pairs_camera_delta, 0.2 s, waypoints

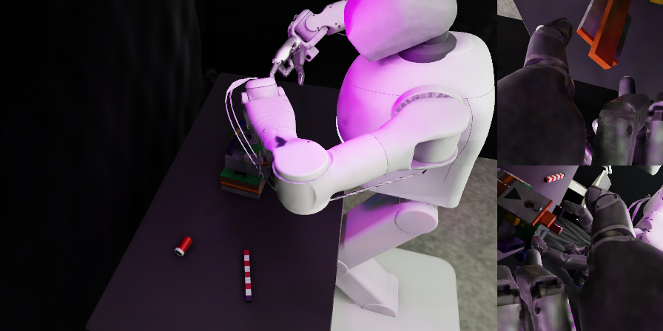R 133 -261 1280, 16 98 -8, 94 -18 -29, 67, tips -58 -55 203, -56 -134 202, -28 -77 98, -6 -78 91, 12 -85 82. L 66 -151 1225, 22 57 79, -51 -62 59, 67, tips -56 59 199, -55 138 199, -26 79 99, -6 81 93, 13 87 83. Camera 994, 0 -69 -72

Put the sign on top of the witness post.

R: position x=+0 y=+0 z=+0 grip=+3 thumb thumb_x=+0 thumb_y=+0 thumb_z=+0 index index_x=+0 index_y=+0 index_z=+0 | L: position x=-4 y=-6 z=-12 rotation rx=+0.1 ry=+0.0 rz=+0.0 grip=+2 thumb thumb_x=+0 thumb_y=+0 thumb_z=+0 index index_x=+0 index_y=+0 index_z=+0
